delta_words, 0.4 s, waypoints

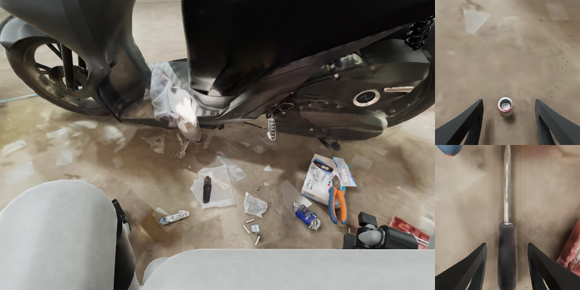R 422 724 225, 12 97 22, 91 -2 -42, 40. L -409 720 385, -50 49 71, 82 0 57, 49. Base. Camera 752, 0 72 70, 100 0 0

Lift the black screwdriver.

R down 12 away 3 tipaway 0 open 2 L right 17 up 43 near 26 tipaway 0 open 1 B500500500
